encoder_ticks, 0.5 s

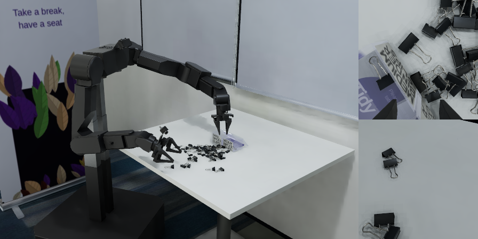R joints 4 5 -1 -105 -5 0 32, 447 -230 69, 94 0 -34, 0 -100 0, 99. L joints 71 -15 -83 49 67 -30 -63, 591 66 87, 14 -20 -97, -90 -43 -4, 34. Camera 987 -1670 802, -32 88 -34, 94 34 0
2091,2104,2034,850,1990,2049,2409,99,2859,1876,1103,2605,2806,1712,1330,34

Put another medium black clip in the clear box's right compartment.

2087,2103,2035,850,1991,2049,2413,99,2884,1891,1048,2613,2756,1507,1352,35
